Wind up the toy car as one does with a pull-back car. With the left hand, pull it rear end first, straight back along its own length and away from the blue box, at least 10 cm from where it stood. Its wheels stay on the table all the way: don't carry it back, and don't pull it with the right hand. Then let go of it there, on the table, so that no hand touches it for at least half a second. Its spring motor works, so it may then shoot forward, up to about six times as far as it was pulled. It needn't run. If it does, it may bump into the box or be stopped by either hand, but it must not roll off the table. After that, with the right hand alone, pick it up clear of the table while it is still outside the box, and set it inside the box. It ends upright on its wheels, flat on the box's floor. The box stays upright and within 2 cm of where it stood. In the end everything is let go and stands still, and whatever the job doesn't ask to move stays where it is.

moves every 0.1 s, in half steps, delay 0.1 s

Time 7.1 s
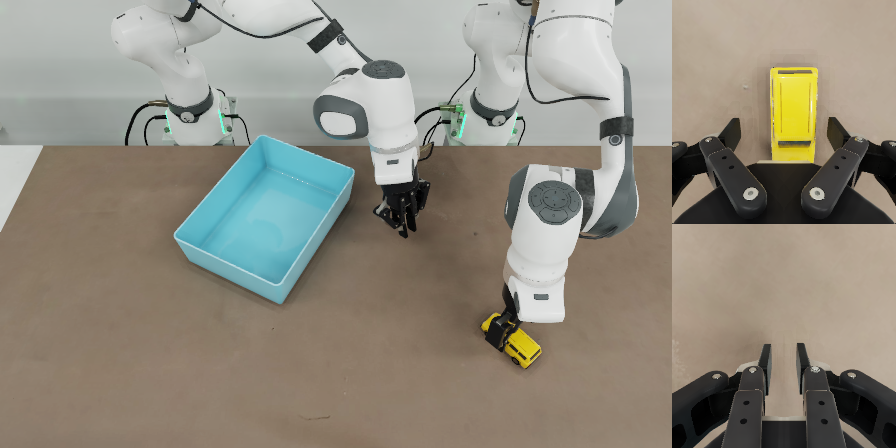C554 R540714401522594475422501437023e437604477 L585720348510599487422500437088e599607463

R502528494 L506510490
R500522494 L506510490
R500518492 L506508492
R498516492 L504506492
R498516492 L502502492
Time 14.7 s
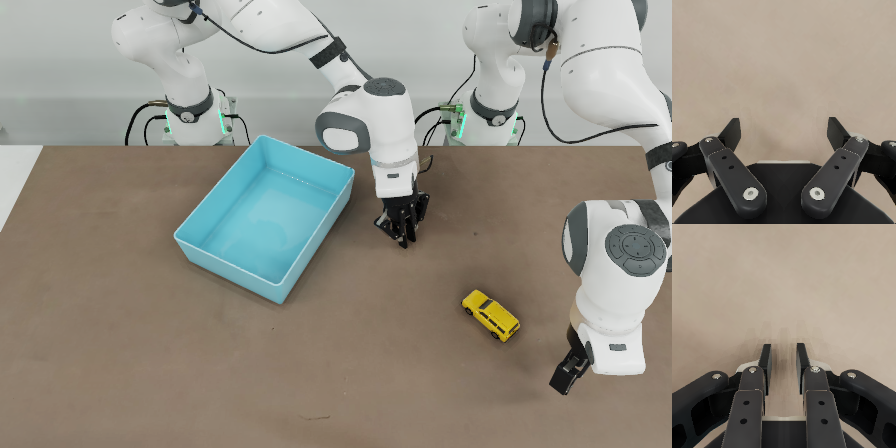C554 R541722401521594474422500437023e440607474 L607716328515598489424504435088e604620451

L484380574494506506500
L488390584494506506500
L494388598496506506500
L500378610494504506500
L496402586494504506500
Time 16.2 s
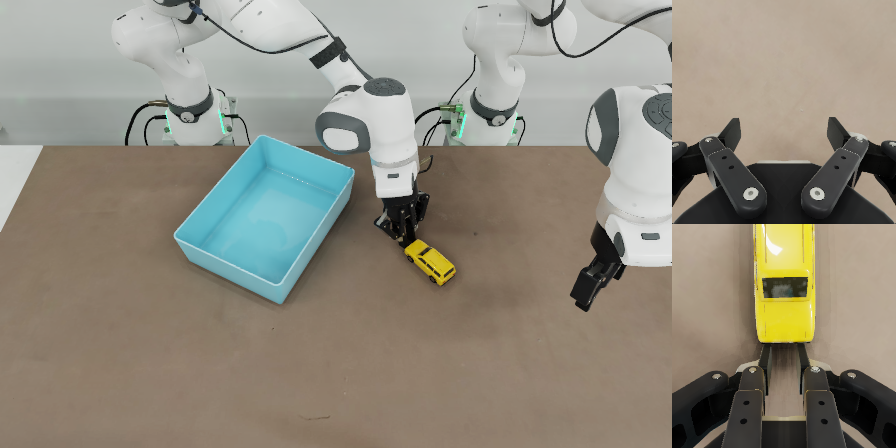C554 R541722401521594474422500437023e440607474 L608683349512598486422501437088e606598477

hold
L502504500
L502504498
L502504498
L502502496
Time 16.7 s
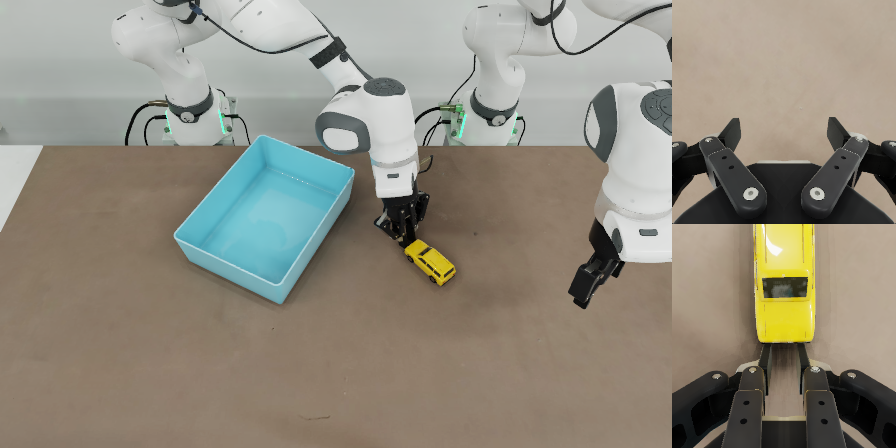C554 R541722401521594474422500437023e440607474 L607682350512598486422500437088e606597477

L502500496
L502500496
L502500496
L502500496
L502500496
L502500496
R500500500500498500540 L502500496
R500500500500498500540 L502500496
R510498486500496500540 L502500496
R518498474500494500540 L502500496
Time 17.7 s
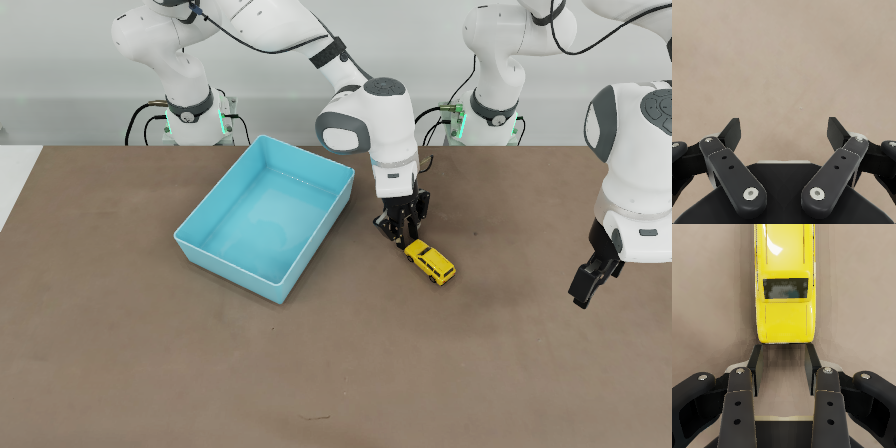C554 R541721401522594474423500437043e440608474 L607682350512598486422500437088e606597477

R520500472500494500538 L502500496
R522504472500496500525 L502500496
R522506478502498500512 L502500496
R520506482 L502500496
R516504488
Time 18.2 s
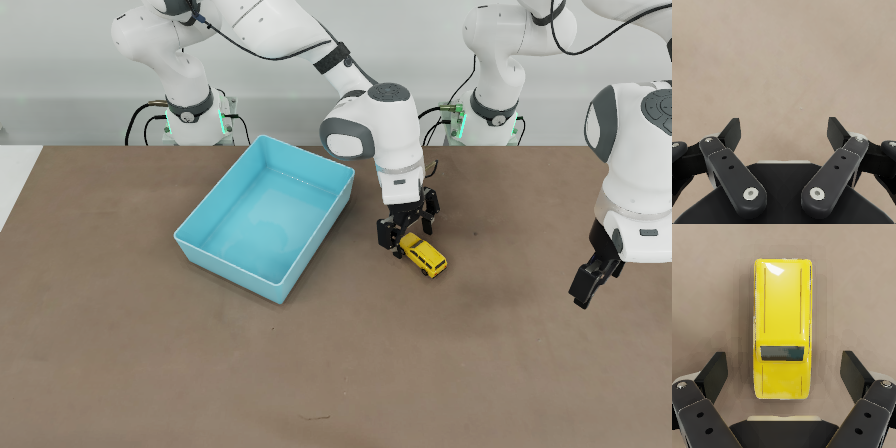C554 R544721396523594473424500435088e442610472 L608682350512598486422500437088e606597477

R516504490
R514502490
R514502490
R512502492
R512504494
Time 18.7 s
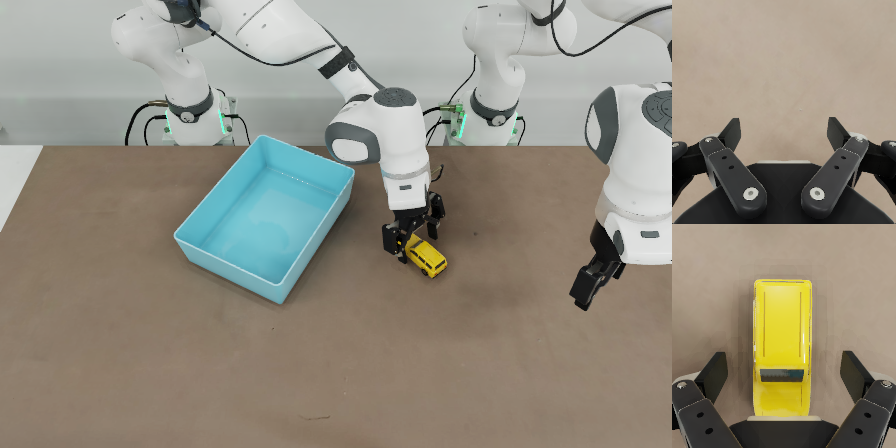C554 R546721393523594473424500435088e443612470 L608682349512598486422500437088e606597477

R510504498
R508504502
R506504504
R504504506
R502502506
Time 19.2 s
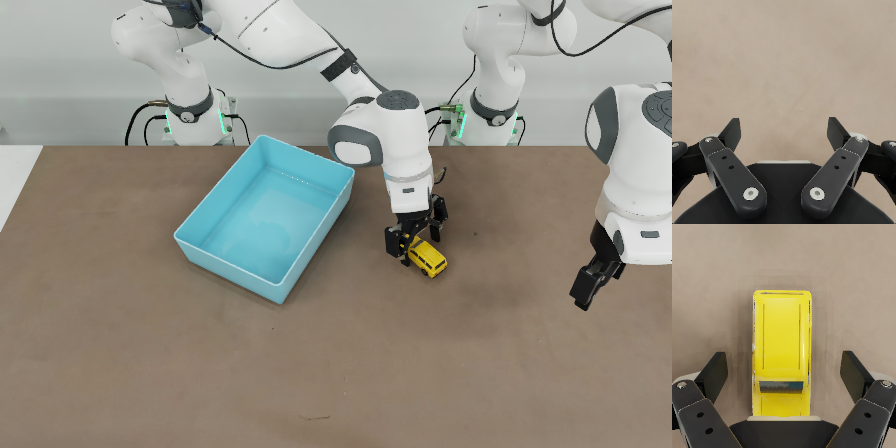C554 R547721392523594474424500435088e444614469 L608682349512598486422500437088e606597477

R502502506
R502500504
R502500504
hold
hold
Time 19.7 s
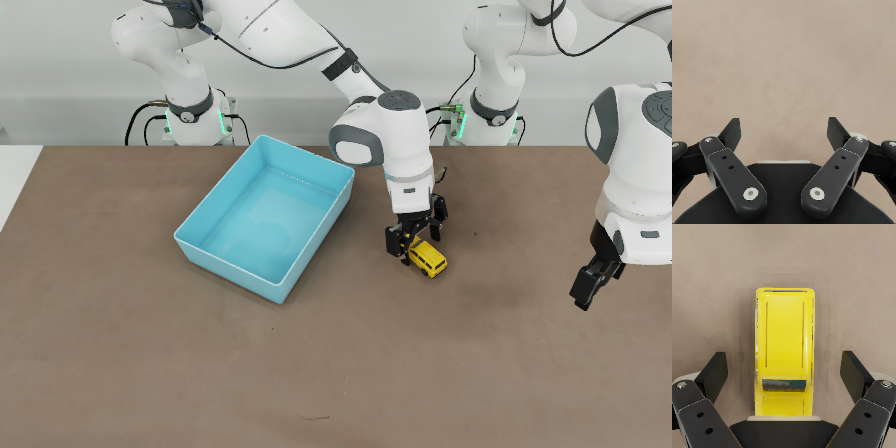C554 R548721392523594475424501435088e444614469 L608682349512598486422500437088e606597477

hold
hold
R498500496
R498500496
hold
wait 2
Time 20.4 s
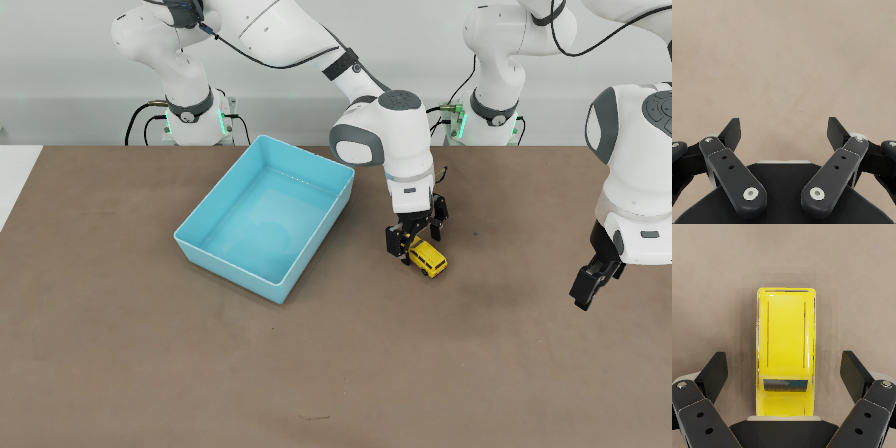C554 R548721392523594475424500435088e444614469 L608682349512598486422500437088e606597477

hold
hold
R500500500500500500460
R500502500500500500460
R500502500500500500460
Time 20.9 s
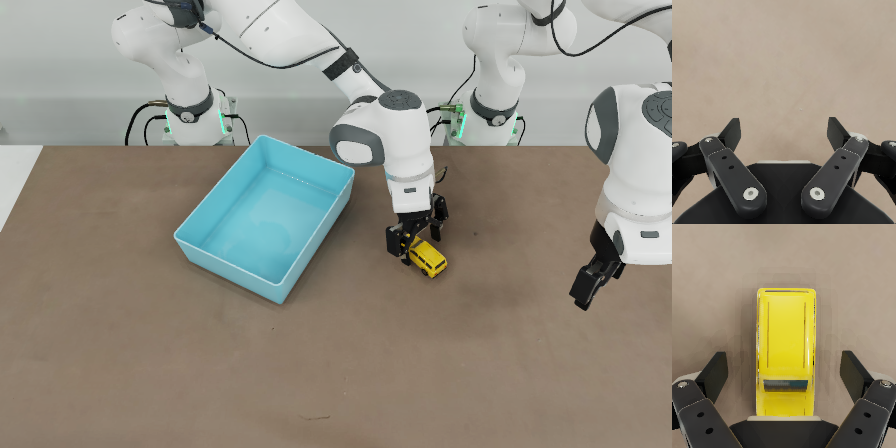C554 R548721392522594474424500435079e444614469 L608682349512598486422500437088e606597477

R500502500500500500460
R500500500500500500460
R502500502500500500460
R502500502500500500460
R502500502500500500460
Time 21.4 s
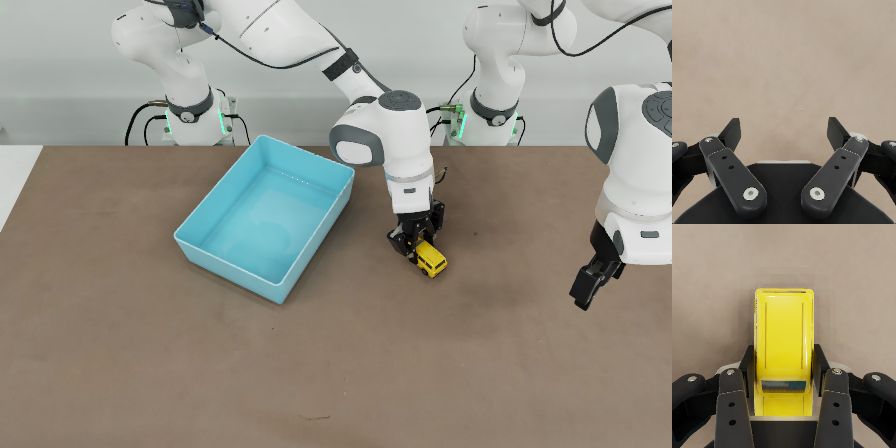C554 R548721392522594474424500435046e444614469 L608682349512598486422500437088e606597477

R496464502500500500460
R492428504
R478396508
R462372512
R442366518
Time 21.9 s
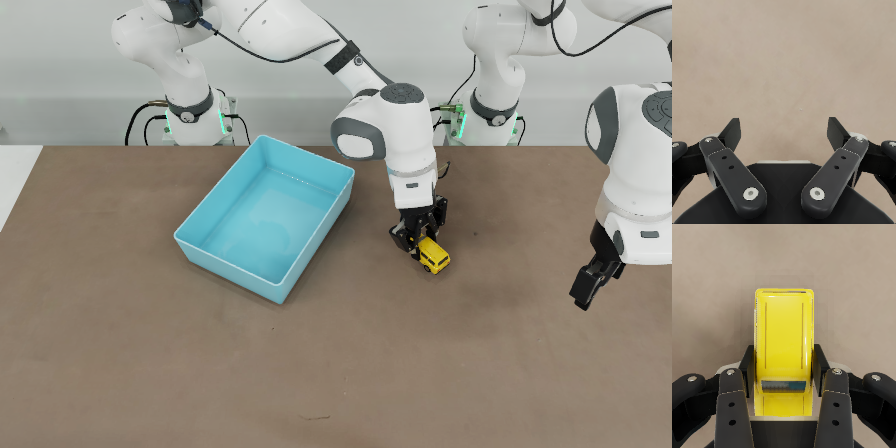C554 R548717392523594475424501435046e444613470 L608682349512598486422500437088e606597477

R424370522
R408384528
R398396534
R416432532
R436462528
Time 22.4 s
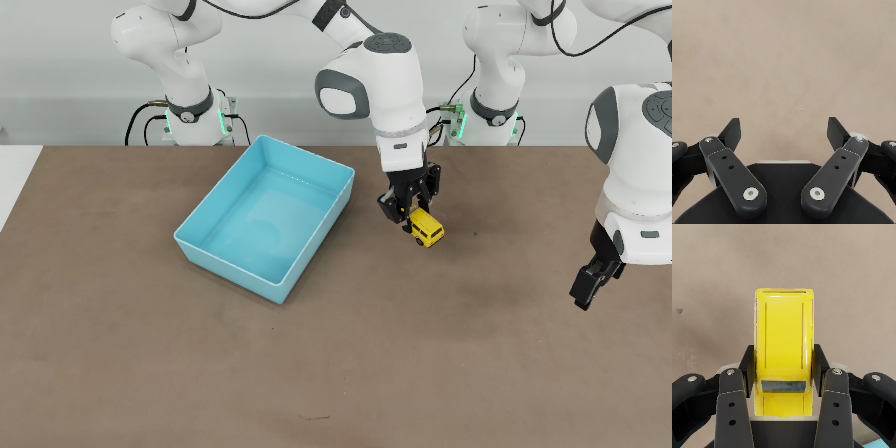C554 R540692393523594475424502435046e435602479 L608682349512598486422500437088e606597477

R456488524
R470502520
R476502514
R478498510
R484492506
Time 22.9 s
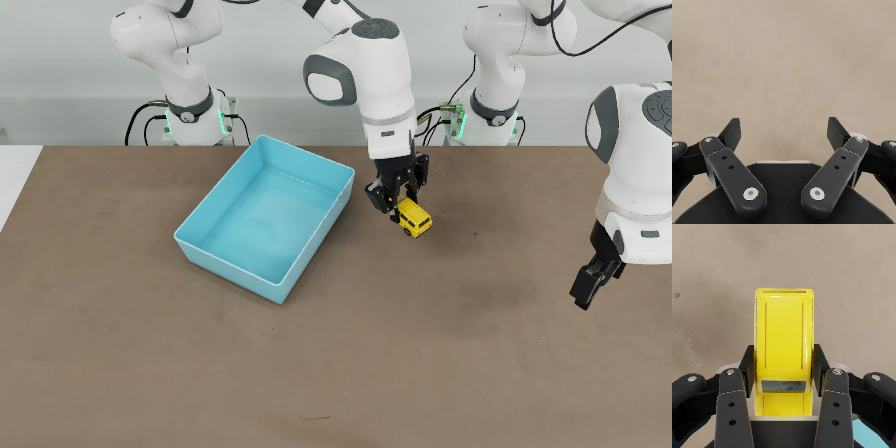C554 R535690395522594475424501435046e431598483 L608682350512598486422500437088e606597477

R492492502
R498494502
hold
R504500498
R504502496
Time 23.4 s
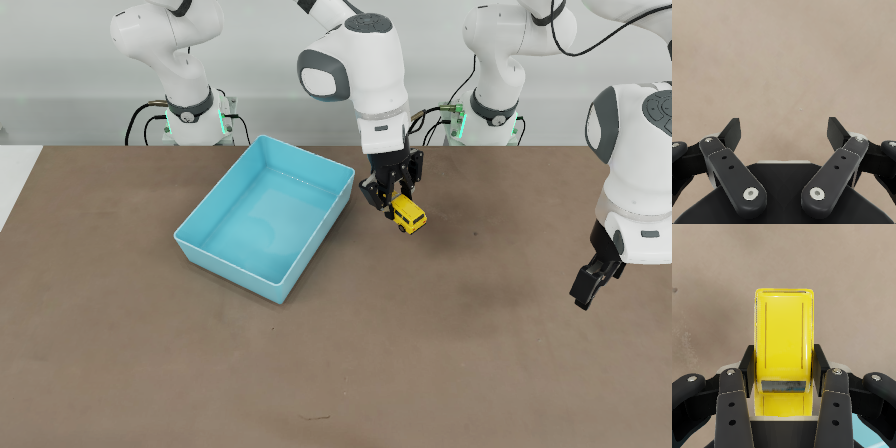C554 R533689396522594474424500435046e429597485 L608682350512598486422500437088e606597477

R504502496
R504502496
R504502496
R504502496
R504502496
R504502496
R488490500
R470478504
R444472510
R420468518
R400470530
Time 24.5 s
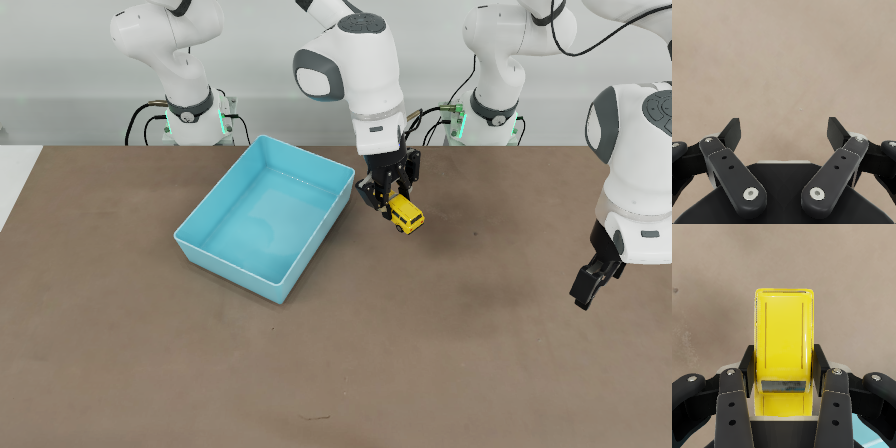C554 R530687395524594476424502435046e428596486 L608682350512598486422500437088e606597477

R392474538
R390478542
R390482542
R390488540
R390490536
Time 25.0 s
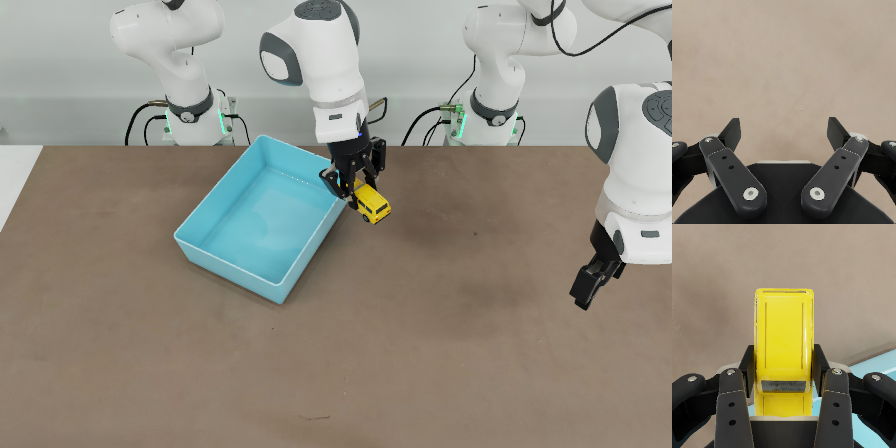C554 R516684398524594476425502434046e421591496 L608682350512598486422500437088e606597477

R390492534
R390494534
R392498534
R392500536
R394504536
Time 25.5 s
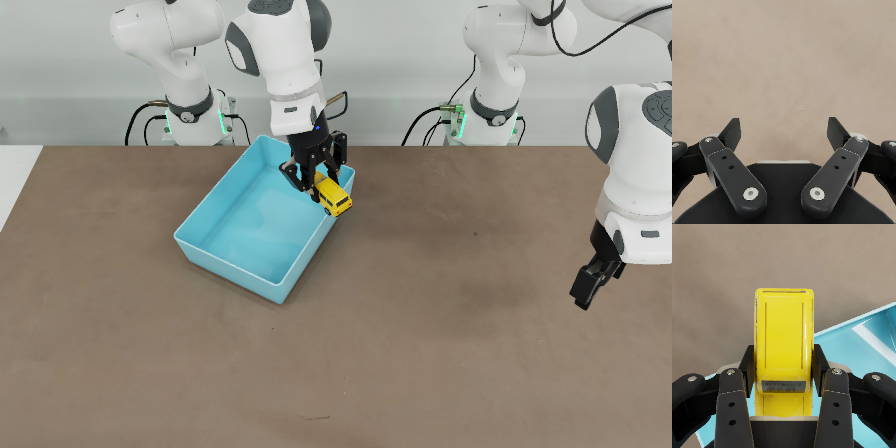C554 R496685403523594476424502434046e415587510 L608682350512598486422500437088e606597477

R398508536
R402518534
R406526534
R414538532
R424548530
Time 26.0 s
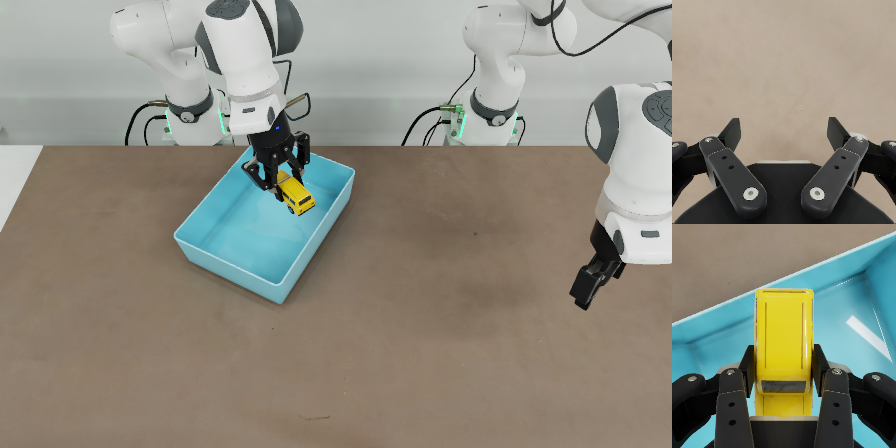C554 R479689407523594476424501435046e411587518 L608682350512598486422500437088e606597477

R440562526
R454570524
R470574520
R484576514
R496556508
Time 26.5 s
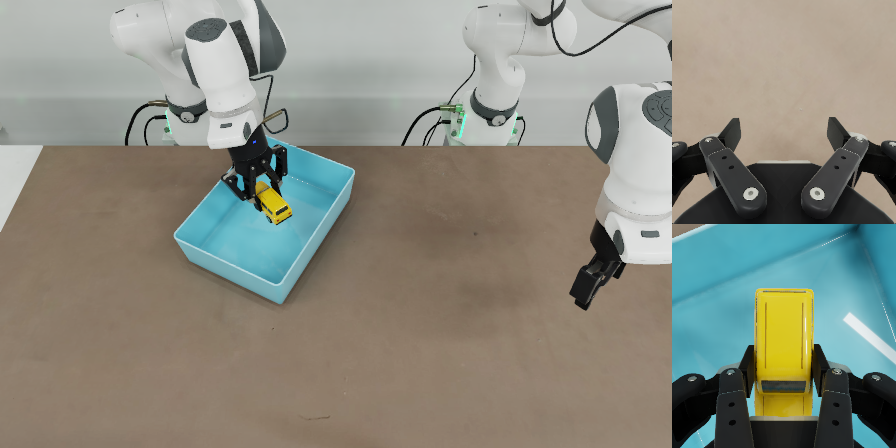C554 R469700410522594474424500435046e409587520 L608682350512598486422500437088e606597477

R504554502
R510550500
R512542502
R512540504
R512534504
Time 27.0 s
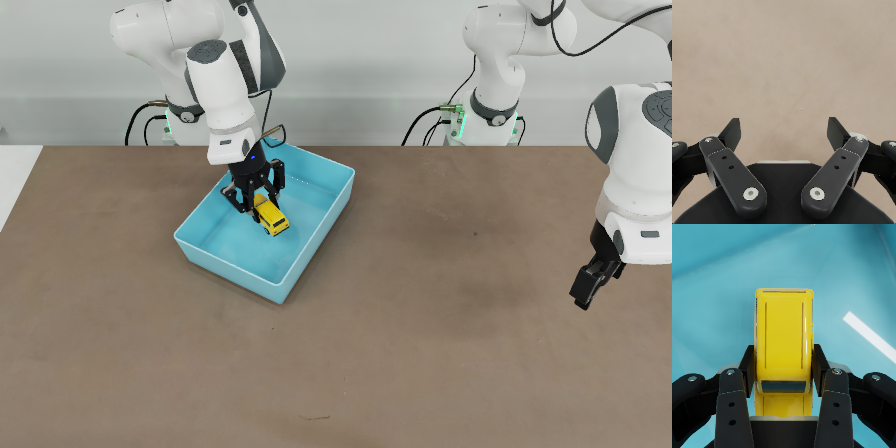C554 R467711410522594474424500436046e411587514 L608682350512598486422501437088e606597477

R512528504
R512522504
R512520504
R512518504
R512520506
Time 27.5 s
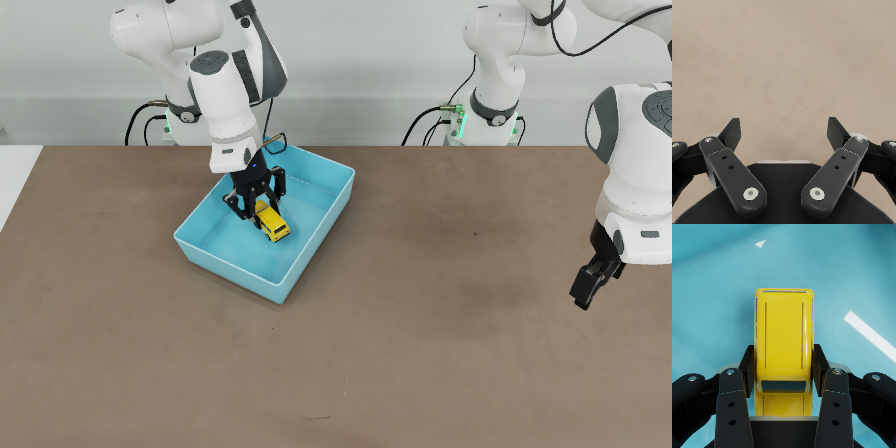C554 R467716410522594474424500436046e413587509 L608682350512598486422501437088e606597477

R512516506
R512514506
R512512504
R510508504
R510506504
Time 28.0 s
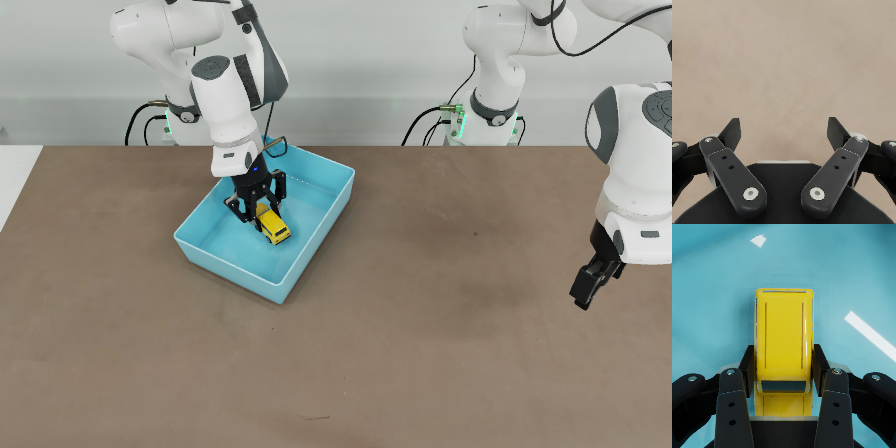C554 R467719410522594474424500436046e414587507 L608682350512598486422501437088e606597477

R510504504
R512502504
R512502504
R510502504
R506502502
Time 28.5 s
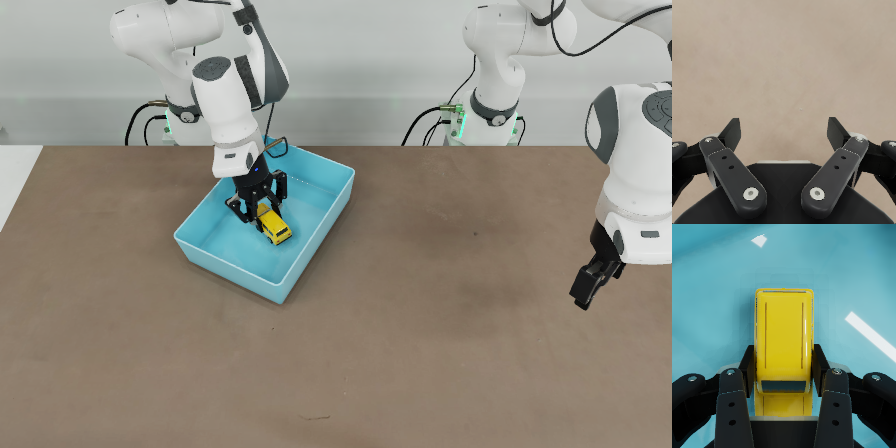C554 R468719411522594474424500435046e414588506 L608682350512598486422501437088e606597477

hold
hold
hold
hold
hold
R502498500500500500540
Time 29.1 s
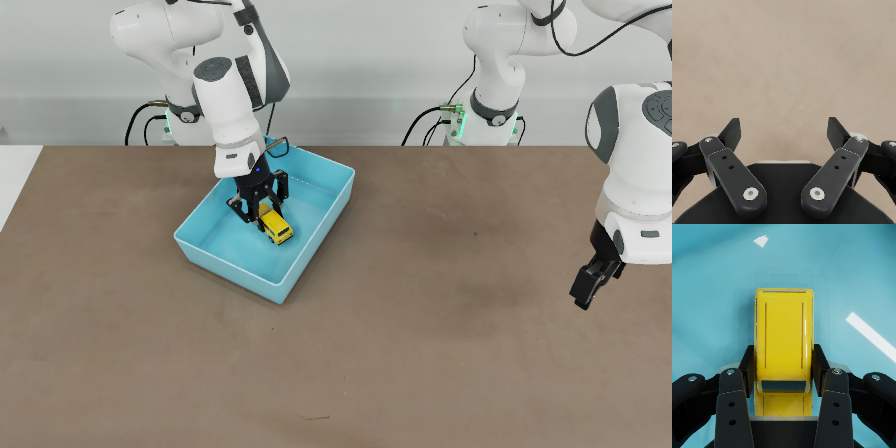C554 R468720411522594474424500435046e414588506 L608682350512598486422500437088e606597477

R502498500500500500540
R502498500500500500540
R500498500500500500534
R500452500500500500521
R498404498500500500507
